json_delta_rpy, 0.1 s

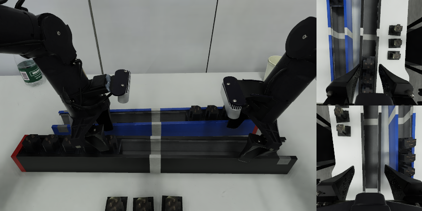R 304 -176 92, -1 29 -96, 100 -2 -1, 82. L 312 105 97, -2 -27 -96, -100 1 2, 48. Camera 8 -5 435, 76 -1 -65, -1 -100 0

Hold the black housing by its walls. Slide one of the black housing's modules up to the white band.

{"right": {"grip": 0.82}, "left": {"position": {"x": -0.1, "y": 0.1, "z": -1.0}}}
